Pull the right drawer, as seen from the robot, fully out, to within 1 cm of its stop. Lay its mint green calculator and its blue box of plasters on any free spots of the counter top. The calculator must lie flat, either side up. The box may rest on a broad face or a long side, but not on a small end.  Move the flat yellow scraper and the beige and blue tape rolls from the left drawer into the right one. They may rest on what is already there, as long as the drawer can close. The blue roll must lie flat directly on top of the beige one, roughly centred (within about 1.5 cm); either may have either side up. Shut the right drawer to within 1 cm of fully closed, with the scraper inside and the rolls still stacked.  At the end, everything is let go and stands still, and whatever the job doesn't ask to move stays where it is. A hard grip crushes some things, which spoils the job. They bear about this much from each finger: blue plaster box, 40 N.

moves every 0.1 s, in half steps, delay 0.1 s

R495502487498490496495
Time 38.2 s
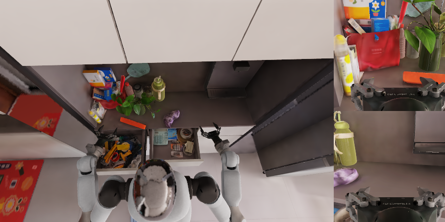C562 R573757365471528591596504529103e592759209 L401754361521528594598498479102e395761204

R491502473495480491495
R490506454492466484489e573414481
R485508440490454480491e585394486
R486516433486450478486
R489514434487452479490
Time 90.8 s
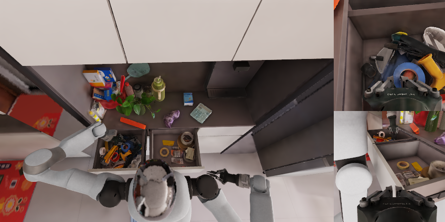C562 R566768281416547528532501595007e595701184 L422798339542591497493500400016e356676275

L506428495
L516432492
L517448489
L512474492e495508480
L505492497e495512491
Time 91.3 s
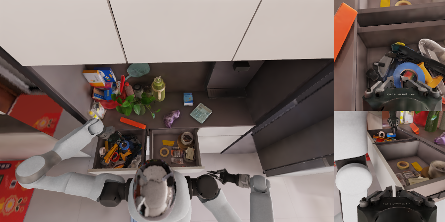C562 R566768281416547528532501595007e595701184 L423784338542591497494500400016e355674268

L502500499
hold
hold
L515482499500502500490
L531464500
L568446497501506502490
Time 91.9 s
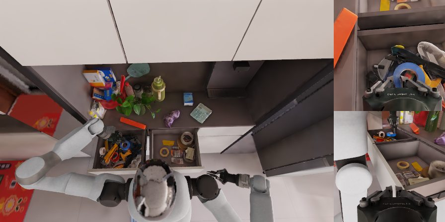C562 R566768281416547528532501595007e595701184 L425781338542591497494499400016e355674269

L594440495501508502490
L619462487502508499490
L628486482502506499490e539462572
L634500473498508501490
L637500473498508501490
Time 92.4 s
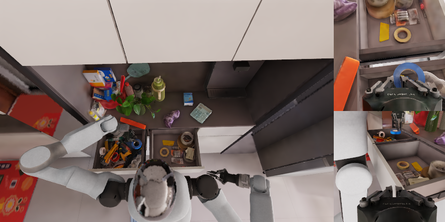C562 R566768281416547528532501595007e595701184 L452772336542591496490500400016e364664281

L635502474500506500490
L635502474500506500490
L623524478500506500490
L614546482e607486601
L575582489e595506591
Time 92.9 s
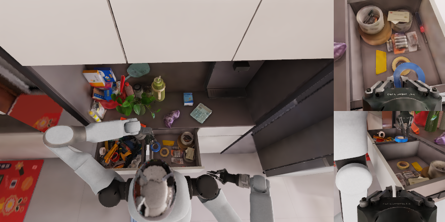C562 R566768281416547528532501595007e595701184 L486774331542590494486500401016e382658306

L545602500
L523606502
L521594503
L517566503
L514546502
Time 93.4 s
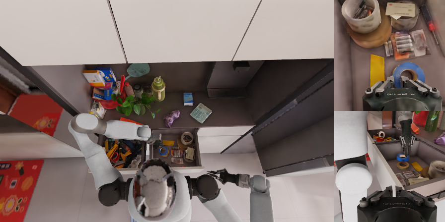C562 R566768281416547528532501595007e595701184 L496797330542590494485500401016e399666324

L513526503
L508520503e522504513
L506508504500502500521e517496507
L499504503501502502521
L498500505501500502517
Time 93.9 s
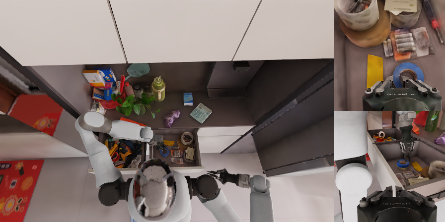C562 R566768281416547528532501595007e595701184 L498803329542590493485499401025e403669328

L500500504500500500505
hold
hold
hold
hold
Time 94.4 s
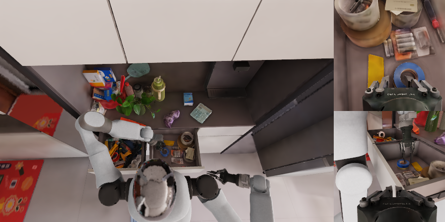C562 R566768281416547528532501595007e595701185 L499803330542590493485500401035e403668327

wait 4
R496510502 L494488501
R490518503 L487476502
R481530503 L475444504
R475540504e514498511 L462422501
R471546506e518500513 L456404506
R470548502 L451400505
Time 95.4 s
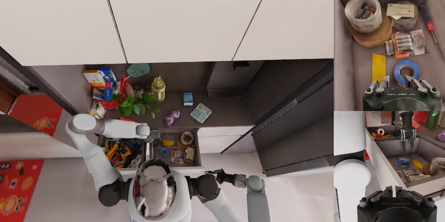C562 R562776282417547529532500595007e596702185 L493790331542590493484499401035e396661319

R468546503 L455404505
R469544505 L460414505
R473538505 L472442503e482464446
R479532504 L483464502e495470464
R487522502 L492484497
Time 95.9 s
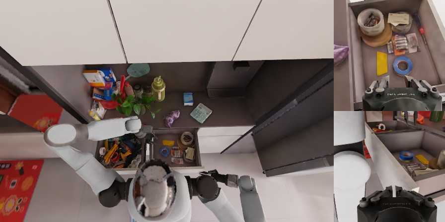C562 R556787283416547528532501595007e599706187 L483770333542590493485500401035e386650303

R492514502 L498494496
R496506502
hold
hold
hold
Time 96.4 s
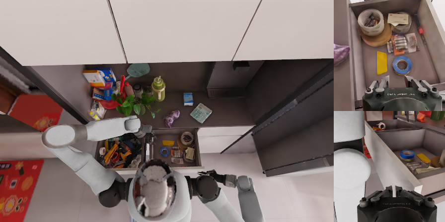C562 R554789283416547528532501595007e600708188 L483769332542591493484500401035e386648301

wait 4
R499500512
R498500523
R499500534
R499500538
R499498559500506500500
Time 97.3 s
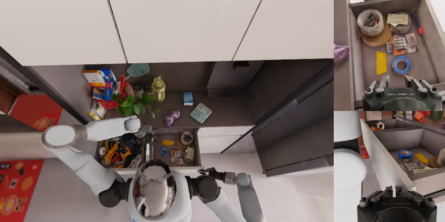C562 R554789287416547527531501595006e603710191 L483769332542591493485500401035e386648301

R499496581503510501500
R499496590503512501500e539522541
R499496590503514501500
R498496589502514499500
R498496589502514499500
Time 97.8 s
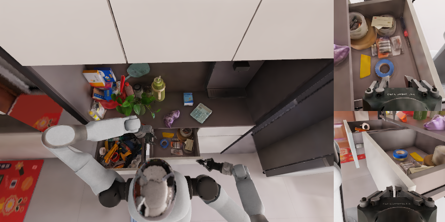C562 R553790306419547535540501592005e611715200 L483769332542591493485500401035e386648301

R499496590503514501500
R498496589503514501500
R498496589502512499500
R498494589500512500500
R500496588501512502500
